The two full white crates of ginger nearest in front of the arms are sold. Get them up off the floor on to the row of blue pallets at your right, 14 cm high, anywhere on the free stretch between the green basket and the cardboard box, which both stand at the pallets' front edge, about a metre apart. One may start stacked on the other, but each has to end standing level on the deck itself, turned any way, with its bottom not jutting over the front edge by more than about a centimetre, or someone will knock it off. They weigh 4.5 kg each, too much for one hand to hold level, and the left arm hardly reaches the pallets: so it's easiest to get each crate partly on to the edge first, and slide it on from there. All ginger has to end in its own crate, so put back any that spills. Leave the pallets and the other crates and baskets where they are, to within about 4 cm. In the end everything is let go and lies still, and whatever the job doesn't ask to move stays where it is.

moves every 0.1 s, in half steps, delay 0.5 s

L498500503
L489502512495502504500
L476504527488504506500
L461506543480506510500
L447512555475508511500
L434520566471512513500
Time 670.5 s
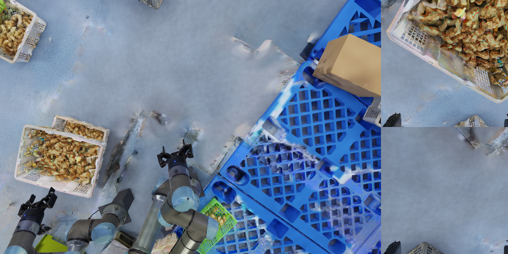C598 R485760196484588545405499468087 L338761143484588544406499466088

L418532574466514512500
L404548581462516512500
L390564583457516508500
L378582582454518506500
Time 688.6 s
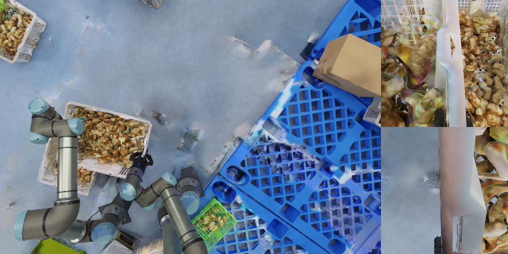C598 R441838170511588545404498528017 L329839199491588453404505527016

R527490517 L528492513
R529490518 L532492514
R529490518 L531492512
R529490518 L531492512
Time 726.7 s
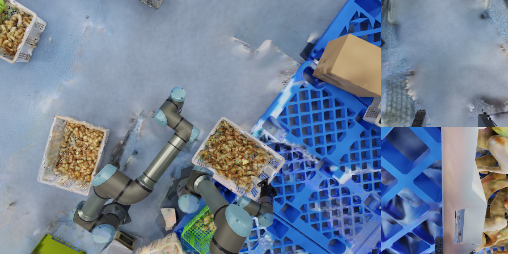C598 R627864115531588537419504558016 L476853211483586453419515557048

R510498490 L493500502
R510496490 L495500504
R509496492 L495498504
R510498490 L495498504
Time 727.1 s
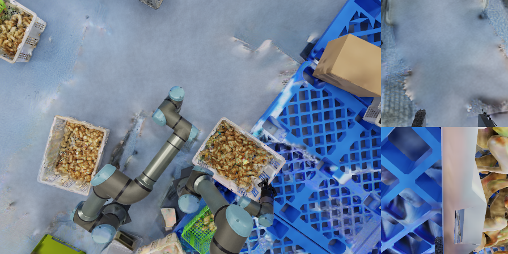C598 R628864115531588537419504558016 L475853212483586453419515557048

R510498490 L496500502
R511498488 L496498502
R510496490
R510496490
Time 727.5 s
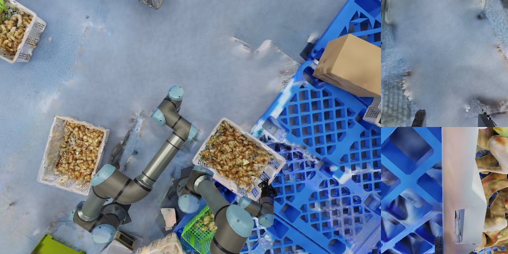C598 R628864114531588537419504558016 L474853213483587453419515557048

R510498490
R513498489
R511498491
R509496492
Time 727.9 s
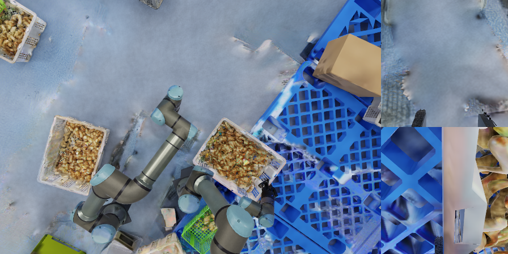C598 R629864114531588537419504558016 L474853213483587453419515557048

R506496492
R506496492
R508496493
R506496495
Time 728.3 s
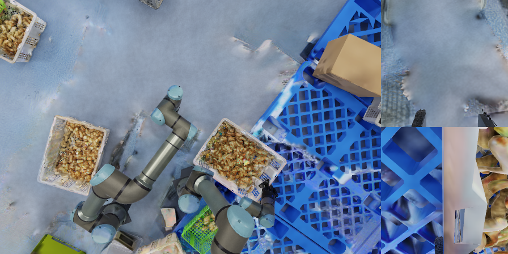C598 R629864113531588537419504558016 L473853213483587453419515557048

R506496495
R506496495
R506496495
R508498493
R508498493500502500490
R509498492
R510496490
R514496488
R515496486
R515498486
R512498487
R514498488
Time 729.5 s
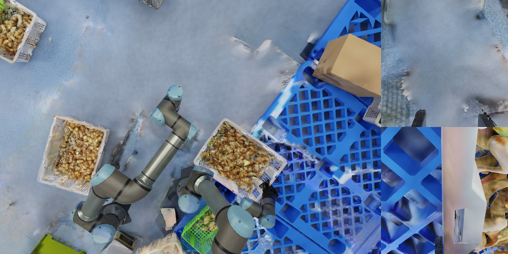C598 R630864113530588537419503559016 L473853213483587453419515557048

R514496488
R515496486
R512496487
R513498485
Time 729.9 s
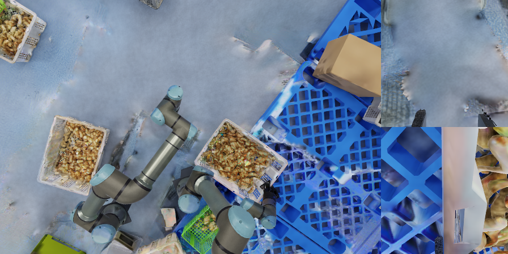C598 R631864112530588537419503559016 L473853213483587453419515557048

R512498487
R515498486
R514496488
R515496486
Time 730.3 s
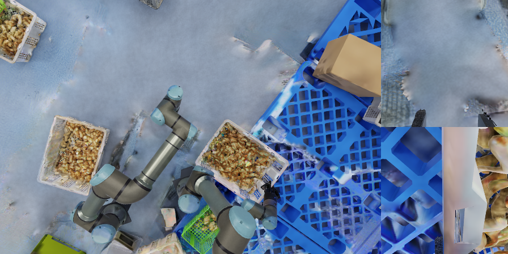C598 R632864111530588537419503559016 L473853213483587453419515557048

R515496486
R515496486
R513496485500502500490
R513496485
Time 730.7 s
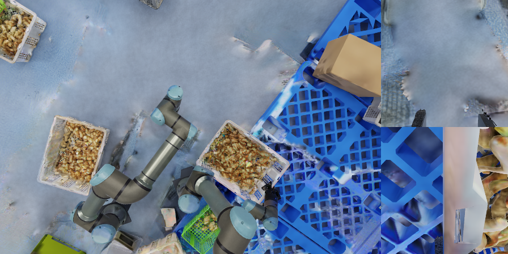C598 R634864110530588537419503559016 L473853213483587453419515557048

R513496485
R514496488
R514496488
R514496488
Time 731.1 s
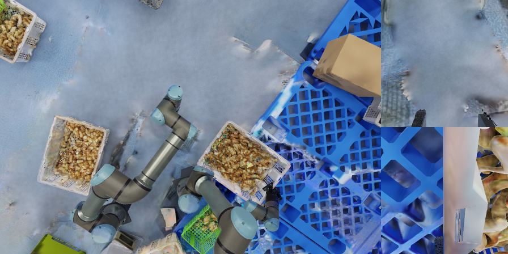C598 R635864109530588537419503559016 L473853213483587453419515557048

R515496486
R513496485
R513496485
R512496487
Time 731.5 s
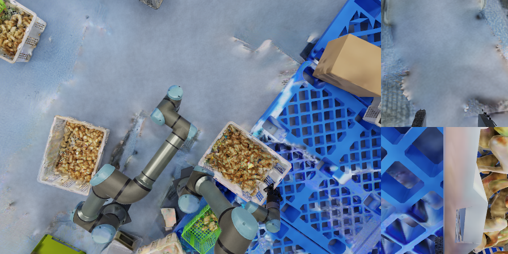C598 R637864107530588538420502559016 L473853213483587453419515557048

R515496486
R515496486
R515496486
R515496486
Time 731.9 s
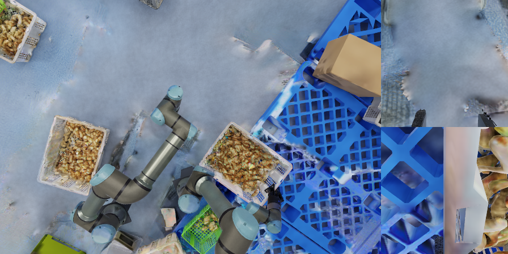C598 R638864106530588538420502559016 L473853213483587453419515557048

R512496487
R513496485
R512496487
R515496486
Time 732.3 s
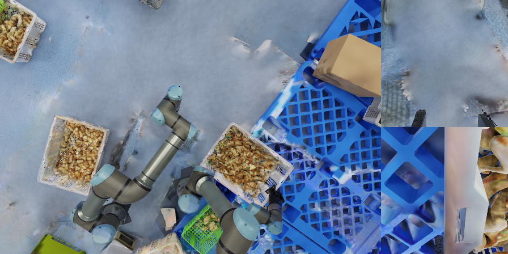C598 R639863105530588537420502559016 L473853213483587453419515557048

R515496486
R515496486
R515496486498502499490
R513496485
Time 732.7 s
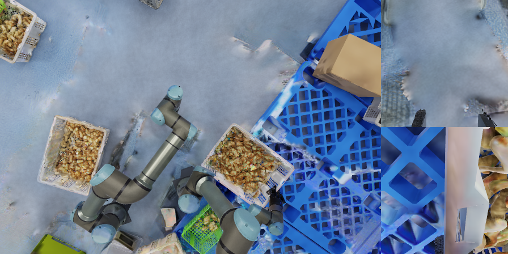C598 R641863103530588537420502559016 L473853213483587453419515557048

R513496485
R513496485
R515494486
R516496485
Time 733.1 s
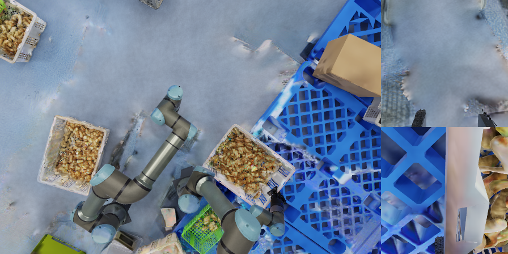C598 R642863102530588537420502559016 L473853213483587453419515557048

R515496486
R513496485
R513494485
R513496485
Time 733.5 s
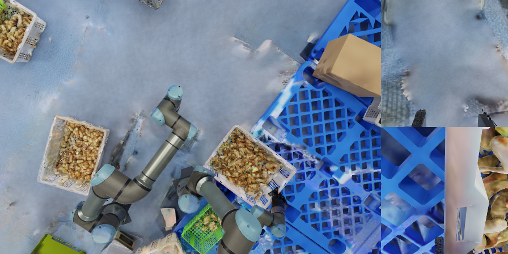C598 R644863101530588537420502560016 L473853213483587453419515557048

R515496486
R511496488
R511494488
R511496488498502499490
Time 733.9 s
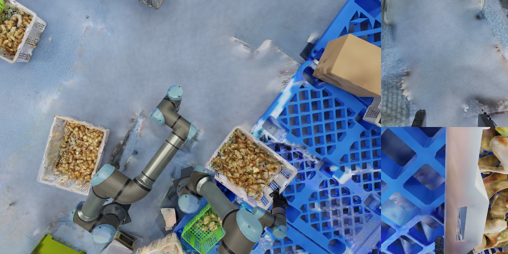C598 R645863099530588537420502560016 L473853213483587453419515557048

R511496488
R511496488
R510496490
R511496488
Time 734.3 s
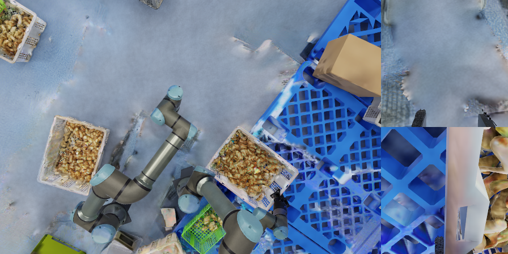C598 R647863098530588537420502560016 L473853213483587453419515557048

R511496488
R510496490
R510496490
R510496490
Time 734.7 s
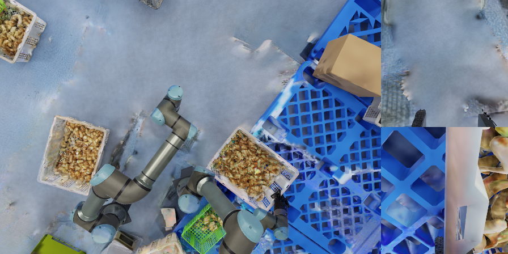C598 R647863097530588537420502561016 L473853213483587453419515557048

R511496488
R510496490
R509496492
R509496492
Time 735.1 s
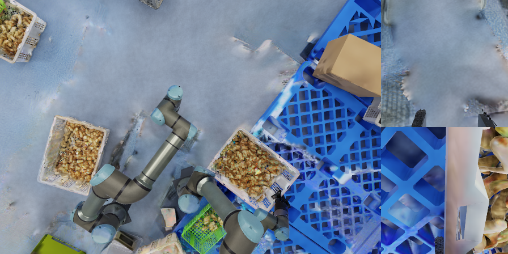C598 R648863096530588537420502561016 L473853213483587453419515557048

R510496490
R510496490
R510494490
R509496492
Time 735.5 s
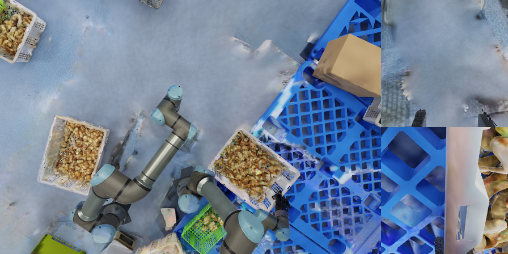C598 R649863096530588537420502561016 L473853213483587453419515557048

R506496492
R505496494
R505496494
R505496494
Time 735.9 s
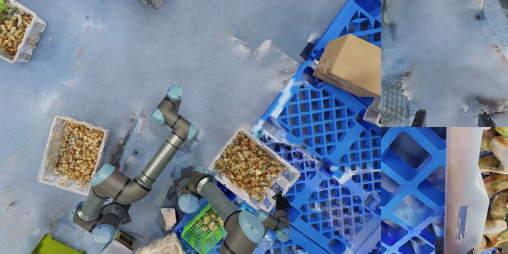C598 R650863095530588537420502561016 L473853213483587453419515557048

R505496494
R505496494
R506496495
R506496495
R508496493
R510496490500502497490
R511496488
R512494487
R515492486
R516494485
R516496485
R516496485
R516494485
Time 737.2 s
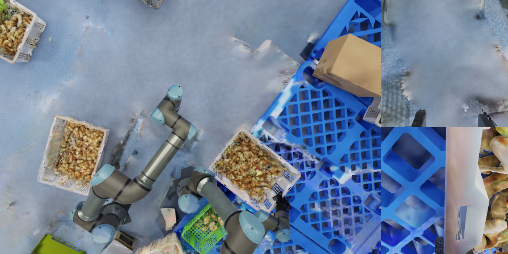C598 R650863094530588537421502561016 L473853213483587453419515557048

R513494485
R513494485
R515494483
R516494485500502500490
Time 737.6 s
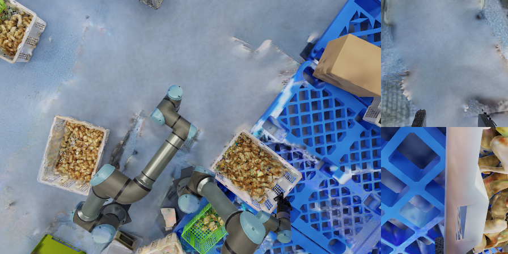C598 R652862093531588537421502561016 L473853213483587453419515557048

R516496485
R515496486
R513496485
R513494485
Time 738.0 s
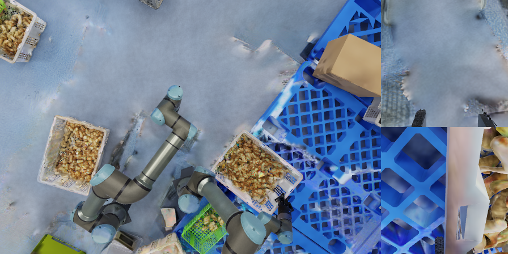C598 R653862091531588537421502561016 L473853213483587453419515557048

R515494483
R516494485
R516494485
R513496485
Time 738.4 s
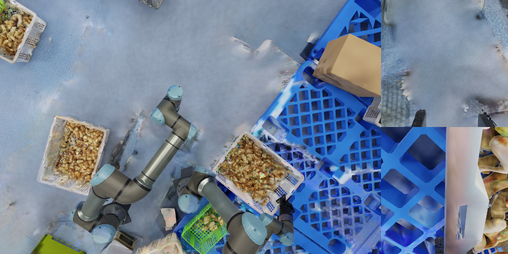C598 R655862089530588537421501562016 L473853213483587453419515557048

R513496485
R513496485
R516494485
R515494486
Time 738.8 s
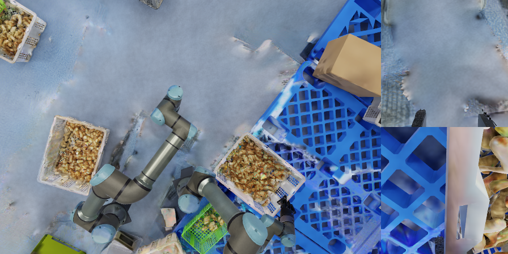C598 R657862088530588537421501562016 L473853213483587453419515557048

R516494485
R513494485500502497490
R515494483
R513494485
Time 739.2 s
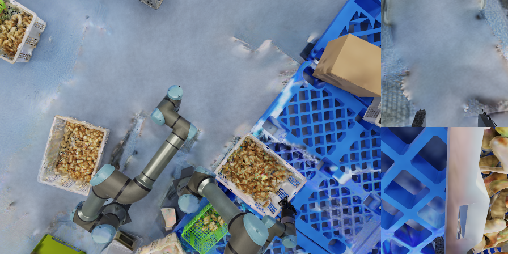C598 R659862086530588537421501562016 L473853213483587453419515557048

R516494485
R516494485
R516494485
R516494485
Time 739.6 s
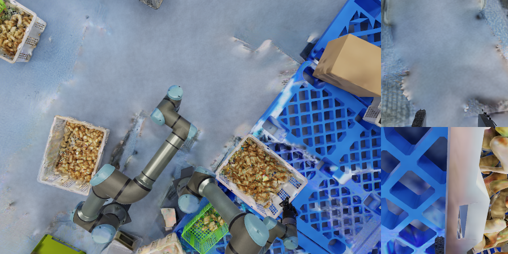C598 R660861084531588537422501562016 L473853213483587453419515557048

R513494485
R513494485
R513494485
R517492483
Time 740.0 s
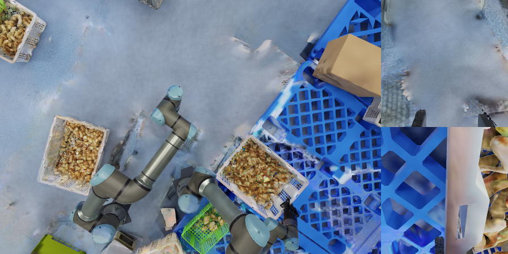C598 R662861083531588537422501562016 L473853213483587453419515557048

R516494485
R516494485
R513494485498502499490
R513494485
